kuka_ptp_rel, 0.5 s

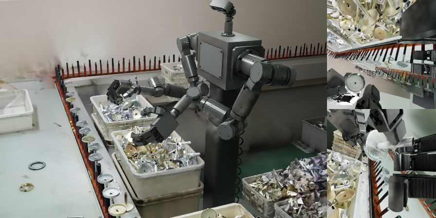R joints -99 114 -116 109 119 4 83, 514 -89 375, 12 92 -37, -98 17 11, 0, tips -61 -88 113, -61 -97 122, -32 -95 99, -6 -90 64. L joints -102 -110 -35 83 -121 90 -146, 470 82 298, 48 -88 -6, 48 32 -82, 90, tips -59 64 141, -77 162 130, -57 191 129, -11 105 32. Camera 940 1680 986, -32 -88 -34, -94 34 0

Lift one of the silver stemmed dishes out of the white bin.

R: PTP_REL {A1 0.00, A2 -0.02, A3 0.00, A4 0.00, A5 0.00, A6 0.01, A7 0.06}
R: SET_thumb({thumb_x -0.3, thumb_y -0.6, thumb_z -0.9})
L: PTP_REL {A1 -0.21, A2 -0.32, A3 -2.47, A4 1.43, A5 -8.68, A6 -5.24, A7 -1.70}
L: GRIP(92.7)
